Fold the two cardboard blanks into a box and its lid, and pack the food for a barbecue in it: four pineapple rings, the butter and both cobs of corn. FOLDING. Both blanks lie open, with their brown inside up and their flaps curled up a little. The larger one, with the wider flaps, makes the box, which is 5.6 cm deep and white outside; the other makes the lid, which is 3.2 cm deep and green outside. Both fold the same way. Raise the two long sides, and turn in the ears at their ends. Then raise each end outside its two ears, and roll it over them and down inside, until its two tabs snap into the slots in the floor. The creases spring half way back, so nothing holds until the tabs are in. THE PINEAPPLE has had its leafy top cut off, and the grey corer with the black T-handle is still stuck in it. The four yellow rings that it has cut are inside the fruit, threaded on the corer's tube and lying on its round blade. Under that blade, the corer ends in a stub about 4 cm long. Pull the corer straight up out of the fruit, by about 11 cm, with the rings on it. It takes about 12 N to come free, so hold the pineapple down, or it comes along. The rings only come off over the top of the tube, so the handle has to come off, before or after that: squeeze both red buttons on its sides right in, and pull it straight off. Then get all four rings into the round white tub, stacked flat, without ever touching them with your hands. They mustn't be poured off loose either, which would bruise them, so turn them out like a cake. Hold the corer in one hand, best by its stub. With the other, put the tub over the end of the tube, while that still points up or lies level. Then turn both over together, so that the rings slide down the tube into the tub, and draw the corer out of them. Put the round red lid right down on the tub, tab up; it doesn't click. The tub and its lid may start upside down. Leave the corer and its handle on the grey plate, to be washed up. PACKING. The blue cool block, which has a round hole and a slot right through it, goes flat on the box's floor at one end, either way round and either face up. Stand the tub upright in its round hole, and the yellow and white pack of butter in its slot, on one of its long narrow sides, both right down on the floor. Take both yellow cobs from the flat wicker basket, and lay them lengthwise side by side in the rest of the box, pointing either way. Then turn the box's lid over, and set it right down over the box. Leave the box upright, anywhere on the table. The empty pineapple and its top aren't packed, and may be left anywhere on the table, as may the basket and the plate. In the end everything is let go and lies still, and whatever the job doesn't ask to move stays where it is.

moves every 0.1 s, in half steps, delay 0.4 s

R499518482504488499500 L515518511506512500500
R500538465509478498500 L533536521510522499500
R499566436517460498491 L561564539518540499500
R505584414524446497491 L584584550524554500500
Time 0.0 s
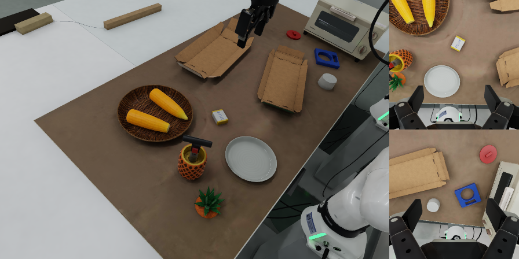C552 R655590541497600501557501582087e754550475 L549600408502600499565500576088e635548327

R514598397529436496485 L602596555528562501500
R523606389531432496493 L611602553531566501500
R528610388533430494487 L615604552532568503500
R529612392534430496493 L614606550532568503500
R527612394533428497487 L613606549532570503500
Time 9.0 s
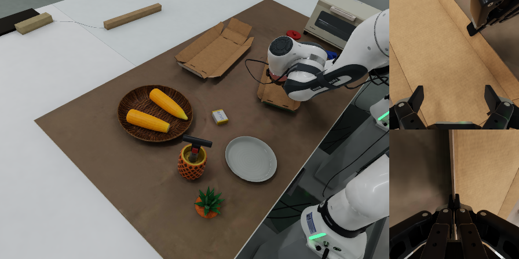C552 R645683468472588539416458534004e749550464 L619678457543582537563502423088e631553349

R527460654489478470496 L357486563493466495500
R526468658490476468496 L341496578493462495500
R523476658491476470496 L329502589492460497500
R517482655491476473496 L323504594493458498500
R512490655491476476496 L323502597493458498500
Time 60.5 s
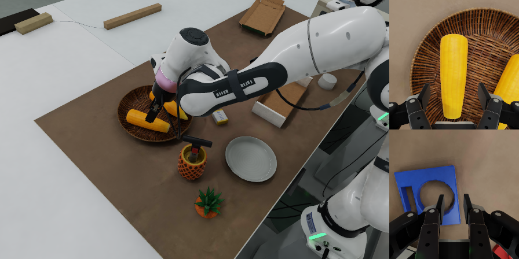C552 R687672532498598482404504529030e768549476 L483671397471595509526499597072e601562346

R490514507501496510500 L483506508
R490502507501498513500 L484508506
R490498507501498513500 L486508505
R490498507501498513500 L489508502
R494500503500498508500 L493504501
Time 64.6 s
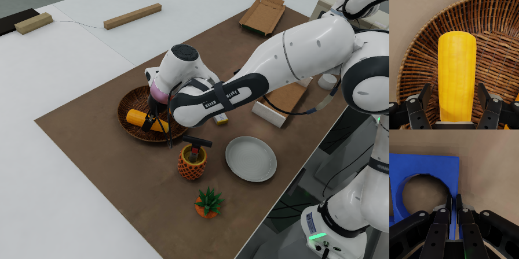C552 R688686534496598480403501523009e757550479 L481684397472596507527501596071e595568351

R497504506 L491506508503500503460
R497504506 L494506505
R498504504 L494504503
R500504503 L497504500
L497504500
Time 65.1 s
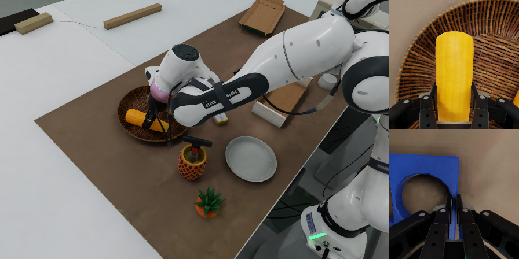C552 R688686534495598480403500522009e757550479 L480683398471595508527500596047e595568351

L497504500
L497504500
L497504500
L497504500
hold
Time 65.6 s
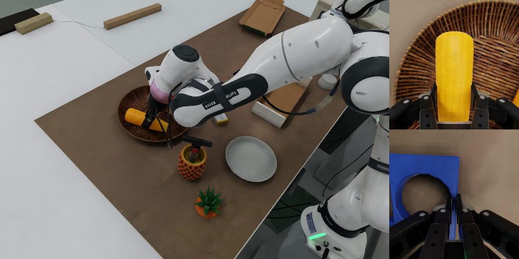C552 R687686535495598480402500522009e757550479 L480684398470595509527500596047e595568351

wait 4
L501478499
L501454499
L503418500
L509384498499502499490
L528376501497508497490
L547382501496512498490
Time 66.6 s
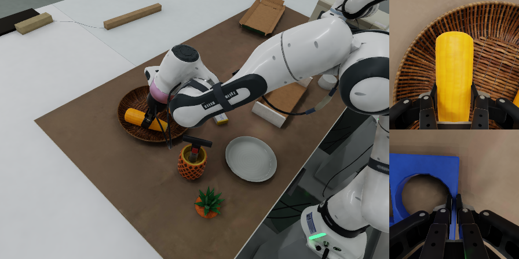C552 R687686535495598480402500522009e757550479 L479684399470595509527500596047e595568351

L575410510496522498490
L597438520494528497490
L634464534494540497490
L660478541494548497490
L682482548496556498490
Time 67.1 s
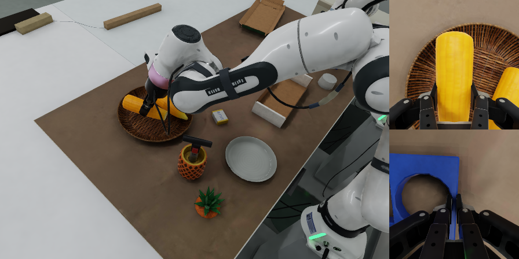C552 R687686535495598480402500522009e757550479 L478670401470595511529498596047e598565349

L693482551497560500490
L697480552499562501490
L697480552500564503490
L696482551500564503490
L692482549501564501490
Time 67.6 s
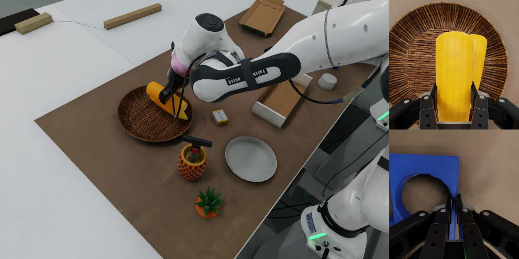C552 R687686535495598480402500522009e757550479 L496665411475595517552499585046e607559345

L689484549501564501490
L686484549503564503490
L685486548501564504490
L683486549501562504490
L680486549500562503490
